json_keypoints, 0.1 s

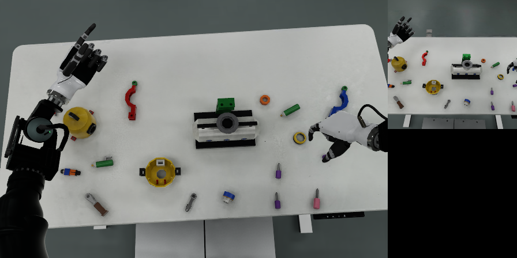R 371 -287 108, -37 47 -80, 91 37 -20, 54, tips -42 114 191, -42 184 204, -49 122 151, -69 128 142, -89 134 133. L 608 266 259, 52 -45 73, 83 6 -55, 103, tips 35 64 194, 36 194 203, 44 111 155, 65 115 148, 87 119 142. Camera 158 27 959, 30 0 -95, 0 -100 0
{"right": {"points": [415.6, -343.4, 204.1, 337.5, -301.0, 115.2, 405.1, -273.5, 100.2], "thumb": [-42.4, 114.3, 190.5], "index": [-41.9, 184.4, 204.0], "middle": [-49.2, 121.8, 151.4], "ring": [-68.9, 128.0, 141.6], "little": [-88.7, 134.4, 132.7]}, "left": {"points": [546.3, 319.9, 171.4, 659.6, 270.2, 225.2, 557.2, 262.5, 292.9], "thumb": [35.1, 64.1, 193.9], "index": [36.3, 193.8, 203.2], "middle": [43.8, 111.4, 154.9], "ring": [65.5, 115.3, 148.4], "little": [87.0, 118.6, 142.2]}}

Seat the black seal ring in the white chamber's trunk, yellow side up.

{"right": {"points": [420.4, -340.5, 197.0, 345.0, -301.0, 104.4, 413.6, -273.0, 91.1]}}
